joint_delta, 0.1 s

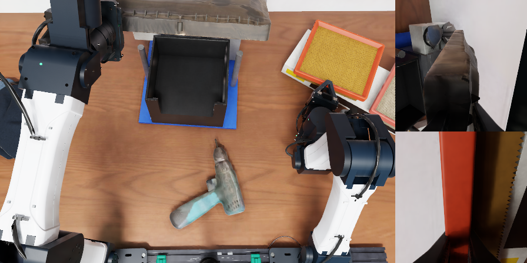R joints -2 125 35 85 24 92, 455 -334 83, 89 -44 -9, -8 4 -100, 15. L joints -11 92 106 -49 -5 -93, 444 187 380, 82 -5 -57, 57 -4 82, 20. Camera 20 31 898, 35 -1 -94, -1 -100 1

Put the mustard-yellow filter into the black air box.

R500415490457500501485 L503497489506509502494
